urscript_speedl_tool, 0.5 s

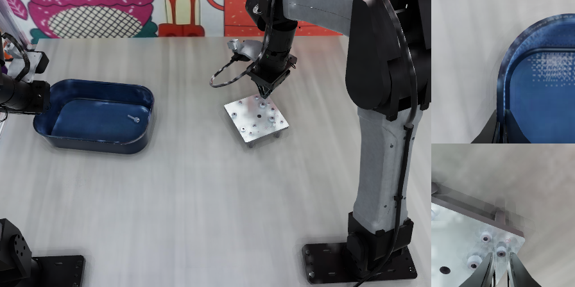R 134 574 507, 0 100 -1, 66 1 76, 13. L -369 585 465, 8 89 46, 100 -5 -8, 4. Camera 636, 2 85 53, 100 -3 0

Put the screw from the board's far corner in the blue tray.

speedl(in_tool([0.001, -0.001, 0.012, 0.00, 0.00, 0.00]), a=5) # right
rq_move(225) # right
speedl(in_tool([0.000, 0.000, 0.000, 0.00, 0.00, 0.00]), a=5) # left
rq_move(253) # left
